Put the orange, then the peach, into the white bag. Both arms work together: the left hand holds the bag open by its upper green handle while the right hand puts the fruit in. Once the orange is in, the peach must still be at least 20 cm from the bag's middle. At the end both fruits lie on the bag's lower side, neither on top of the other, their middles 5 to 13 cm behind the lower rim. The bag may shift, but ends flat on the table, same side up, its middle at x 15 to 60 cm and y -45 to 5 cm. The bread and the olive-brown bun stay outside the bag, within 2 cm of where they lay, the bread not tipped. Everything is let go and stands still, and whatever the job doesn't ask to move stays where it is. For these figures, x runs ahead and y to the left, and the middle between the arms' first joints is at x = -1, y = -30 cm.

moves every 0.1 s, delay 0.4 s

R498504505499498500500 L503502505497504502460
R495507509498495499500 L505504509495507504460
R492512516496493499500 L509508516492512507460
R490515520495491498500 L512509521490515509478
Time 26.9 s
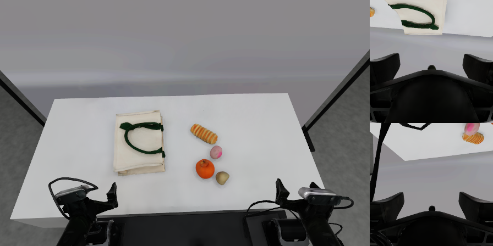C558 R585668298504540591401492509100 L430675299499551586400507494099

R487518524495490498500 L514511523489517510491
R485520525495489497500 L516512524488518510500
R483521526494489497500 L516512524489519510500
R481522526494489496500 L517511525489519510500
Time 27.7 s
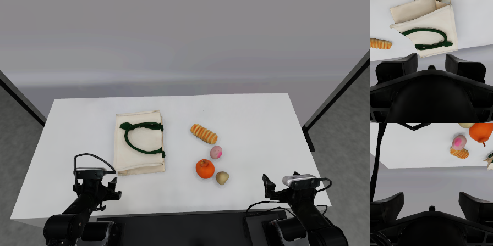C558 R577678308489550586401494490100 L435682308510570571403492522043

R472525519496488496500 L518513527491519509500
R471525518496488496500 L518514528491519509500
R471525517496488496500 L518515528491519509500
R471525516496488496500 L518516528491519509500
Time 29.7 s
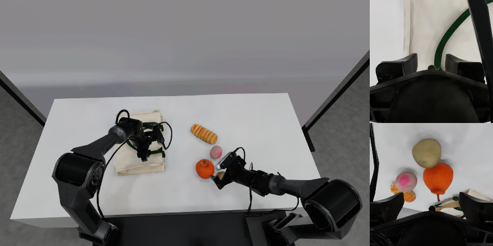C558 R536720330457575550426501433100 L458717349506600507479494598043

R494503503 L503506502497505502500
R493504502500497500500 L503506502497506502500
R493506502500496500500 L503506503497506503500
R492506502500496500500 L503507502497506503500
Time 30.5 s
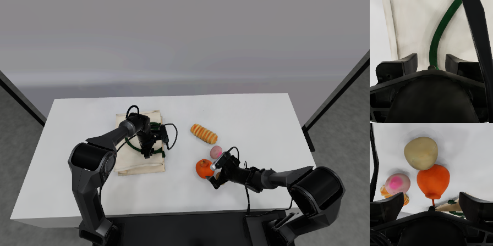C558 R532725331454576546429499429100 L461723354502600502492498600043

R498500501 L500500497
R498500500 L500500498
R498500500 L500500497
L500500498
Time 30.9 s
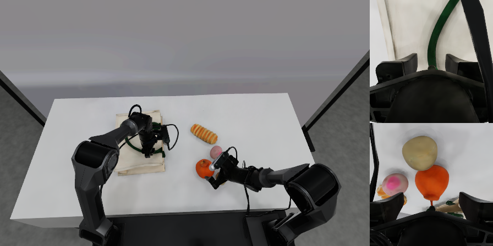C558 R531726331453576545431500428100 L461724354501600501495500600043

hold
hold
hold
hold
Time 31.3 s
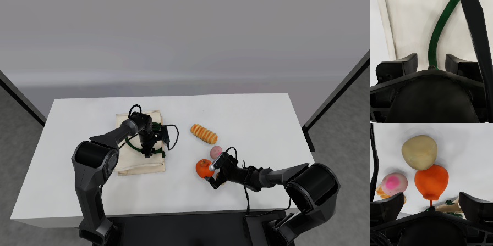C558 R531726331453576545432500427100 L461724354500600500496500600043

hold
R497509504 L499506501
R495517508 L498512502
R491526512 L497516503
R489529514 L496518503
R487528514 L497518503
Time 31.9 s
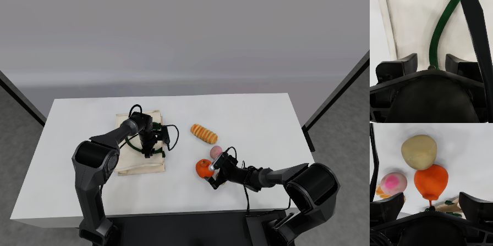C558 R530726331452576544432500427100 L461724354500600499497501600043

R487526514 L497517501
R488522513 L497516500
R489519511 L496514500
R492515508 L496512500
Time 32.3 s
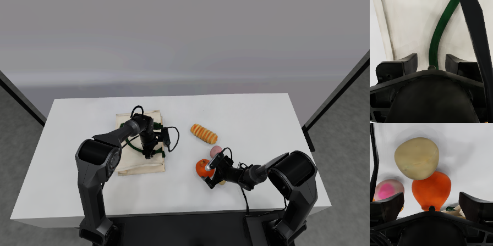C558 R527735334453576544432500427100 L461728354500600498498502600043

R494512506 L496512498
R497506504 L496511497499498501490
R498502502 L495509497499498501490
L495508498499498500495
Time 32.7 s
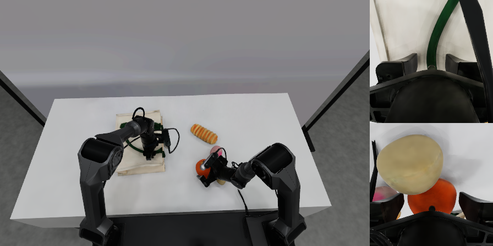C558 R523743338452576544432500427100 L462732354500600499498501600043

L495507498
L496506498
L496506498
R501500500499500500466 L496506498499499500466
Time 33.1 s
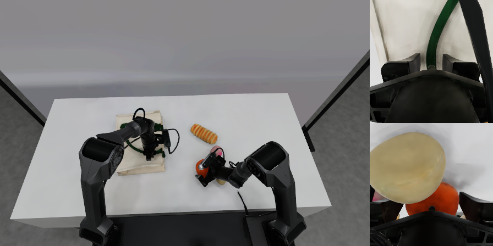C558 R522745340452576544432500427100 L461733355500600499498501600034

R501500500499500500466 L497505497499499500466
R501500500499500500479 L498503498500500500481
R500501499500500500489 L499501499500500500485
R500501499500500500489 L499500499499500500485
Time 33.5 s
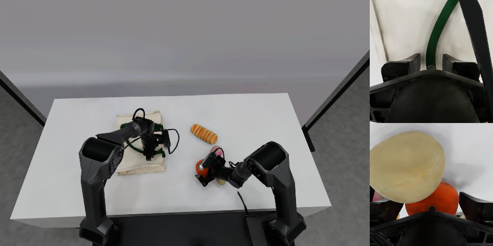C558 R522745340452576544432500427093 L461734355500600499498501600026

R500501499499500500489 L499499499499500500485
hold
hold
R500493499 L499495500
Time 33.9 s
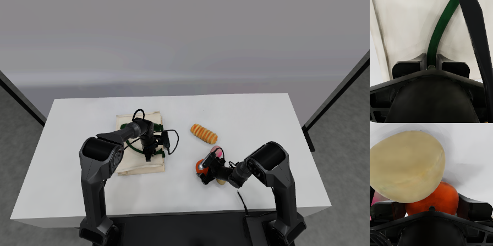C558 R522745340452576544432500427077 L461735354500600499498501600015

R501485499 L499491500501500498490
R499473501 L498485500501501497490
R497464503 L497479499501502496490
R494463505 L497475497501504495490
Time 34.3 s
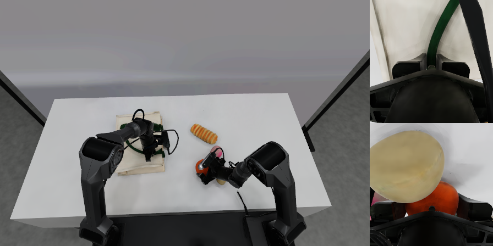C558 R522745340452576544432499427077 L460735354500600499497501600015

R491464508 L497473496502505494490
R493476506 L498470495502507493490
R496487503 L499467495502508492490
R498495500 L500465494502509492490
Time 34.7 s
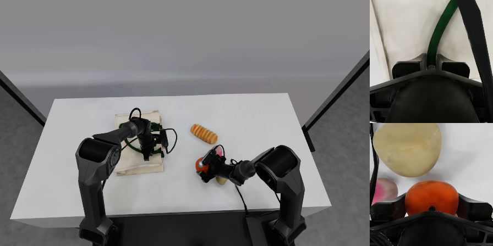C558 R521737340452576543432499427077 L459732354502600499498501600015

R499496500 L499465493502510492490
R498495501 L499465493502510492490
R498495501 L499465494502511492490
R498496501 L499466495502510492490
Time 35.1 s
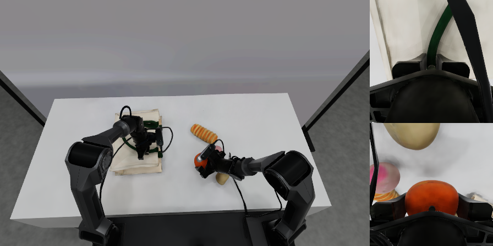C558 R520731342453577544431499427077 L457725353509600499504500600015

R499497501 L499468496503509493490
L501473498503507495490
L502475500503506495490
L502477502503505495490
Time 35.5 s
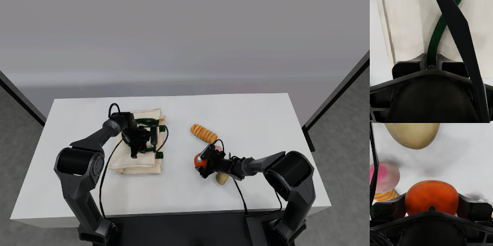C558 R520730342453577544431499427077 L454717350516599498514500599015

L503477502503504495490
L503478503503504496490
L503478503503503497490
L503478503503503496490
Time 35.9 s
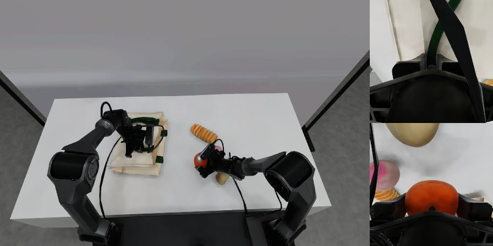C558 R519730342452576544432499427077 L453712349520598497520499598015

L503478503503503496490
L504480502503503497490
L504483503503502497490
L505485503503502498490
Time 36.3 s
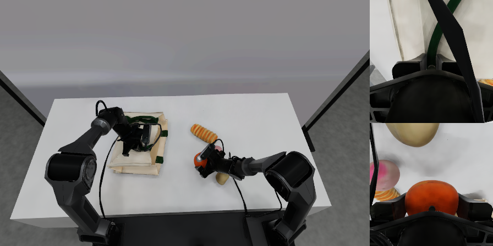C558 R519730342452576544432499427077 L452709348523597496522499597015

L505486503503501498490
L505487503503501498490
L505487503503501498490
L505489503503501499490
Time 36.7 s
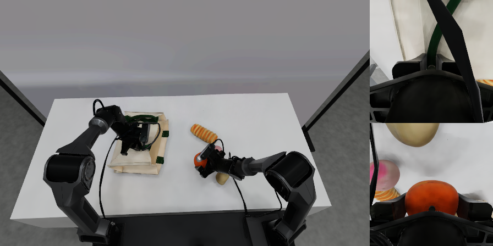C558 R519730342452576544432499427077 L451707348525597496524498597015

L503493502
L502496502
L502499502
L502499502
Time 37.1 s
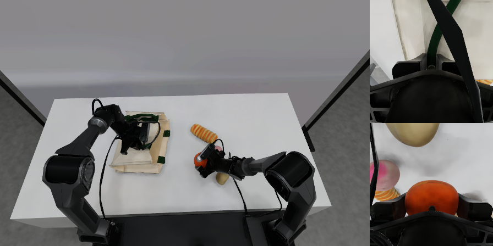C558 R519730342452576544432499427077 L452705349526597497524497597015

L501500501
hold
hold
hold
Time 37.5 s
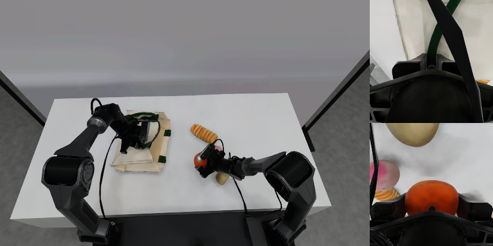C558 R519730342452576544432499427077 L452704349526597498525496597015

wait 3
R492501508502497503490
R484501515504495506490
R475501524506493509490
R470501529508492512490
R478501522506494509490
R478500522506493510490
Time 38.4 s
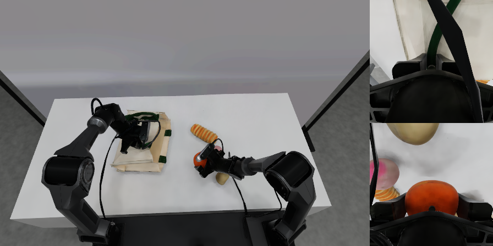C558 R518729343451575544433500426077 L452704349526597498525495597015

R475501525506492510490
R475501526506492510490
R473501527507492511490
R472501528507492512490
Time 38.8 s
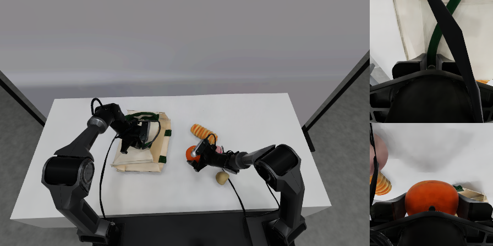C558 R509730350440566544439498421077 L452704349526597498525495597015

R474501525506492511490
R473500526506492512490
R471500526506492512490
R471500525506492512490
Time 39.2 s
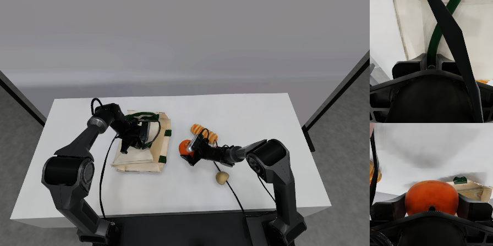C558 R500730359429556543447498415077 L452704349526597498525495597015

R468501521506494511490
R465502519505496510490
R466503515504498509490
R462503512502499508490
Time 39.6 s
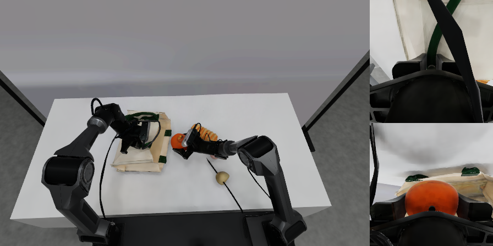C558 R490731368420544540455499411077 L452704349526597498525495597015

R461502511502500508490
R470501509501500506490
R475503510500501505490
R478504510499501503490
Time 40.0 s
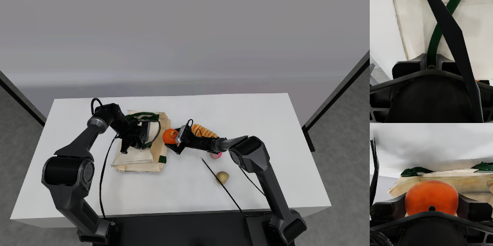C558 R479732375414534538460501408077 L452704349526597498525496597015

R481505512499502503490
R484506510499502502490
R486506507
R489506506
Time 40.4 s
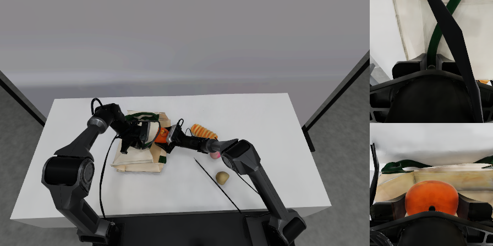C558 R468732377411528537462501408077 L452704349526597498525496597015

R491506505
R494505504
R496507502
R497510501
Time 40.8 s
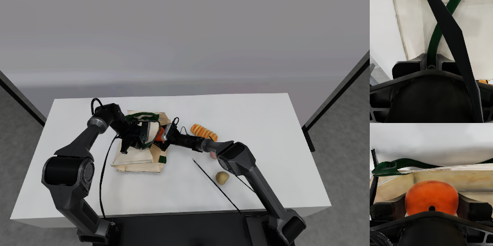C558 R462733380411526538461501408077 L452704349526597498525496597015

R498512501
R498511500
R499508500
R499505500
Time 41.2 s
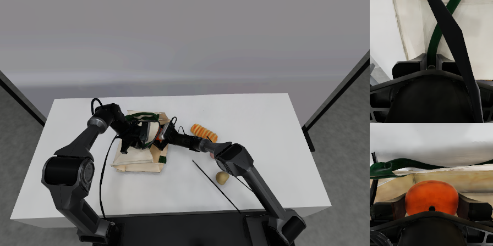C558 R460733381411526538460500408077 L452704349526597498525496597015

R499503500
R499502499
R500503499
R500503499
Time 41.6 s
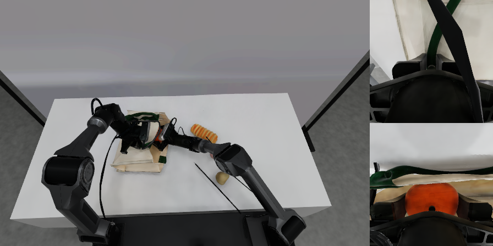C558 R460736382412526538460500408077 L452704349526597498525496597015

R500503500
R500502499
hold
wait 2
R501500500500500501519
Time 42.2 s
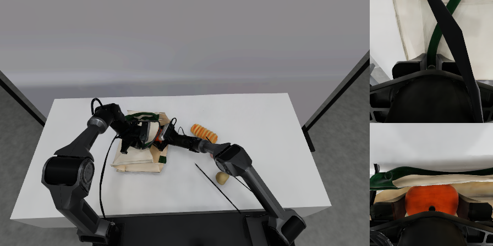C558 R460736382412527538460500408077 L452704349526597498525496597015

R501500500500500501519
R500500500500500501513
hold
hold
hold
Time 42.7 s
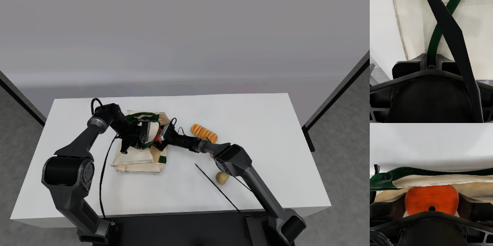C558 R460736382412526539460500408088 L452704349526597498525496597015

hold
R510499495
R521498490
R532494486500500498500
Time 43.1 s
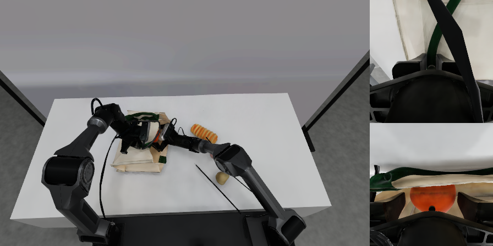C558 R460736382411526539460499408094 L452704349526597498525496597015

R540488489500501498500
R542484492501501498500
R543483493500502497500
R543484492499502495500
R543485490498502493500
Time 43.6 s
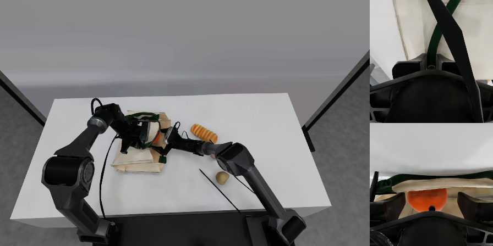C558 R466738376411528537461497408094 L452704349526597498525495597015

R531488493499500494500
R532490491499503495500
R536493488499506495500
R542494486498509494500
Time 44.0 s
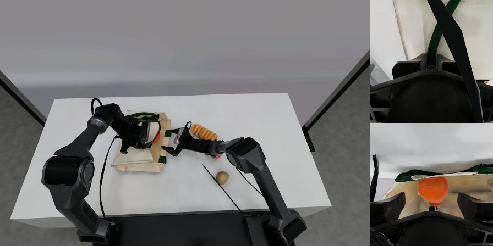C558 R480733373414533539458496409094 L452704349526597498525495597015

R533494492499508496500
R533492493499509497493
R536492491499511497493
R542492488498512497495
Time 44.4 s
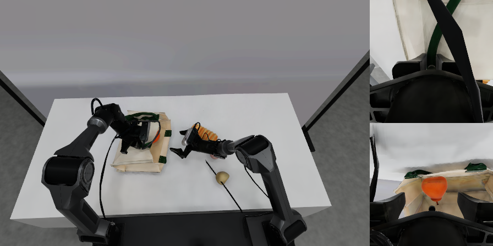C558 R490731369417539540455497411094 L452704349526597498525495597015

R533493492499509497500
R534493492499510497500
R536493489499511497500
R542494486499512497500
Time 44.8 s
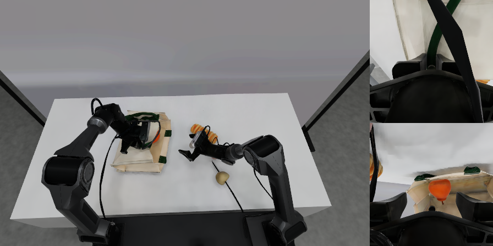C558 R501729364423543548446496416089 L452704349526597498525495597015

R533495491499509498500
R533497491499509497500
R536498489499510497500
R542499485498512496500
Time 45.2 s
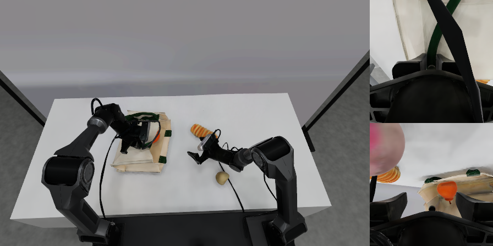C558 R513728360431547555436496423088 L452704349526597498525495597015

R533498490499510497500
R530498491499509498500
R527498492500508498500
R527499491499507498500
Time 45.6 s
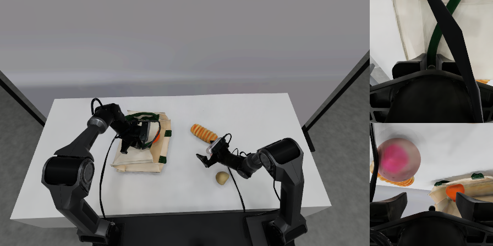C558 R524727356439551561428497430088 L452704349526597498525495597015

R524500492499507498500
R518499495500505499500
R515498496500504499500
R513498496500503499500
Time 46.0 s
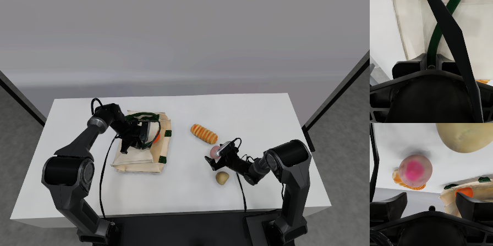C558 R533727353446554565422497438088 L452704349526597498525495597015

R512499496500503499500
R512499496500503499500
R511499497500503499500
R511499497500503499500
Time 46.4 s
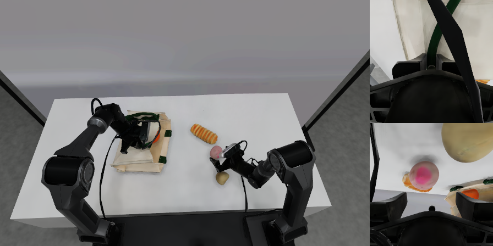C558 R539728351451555567418498442088 L452704349526597498525495597015

R511499497
R508498498
R505498498
R503498499
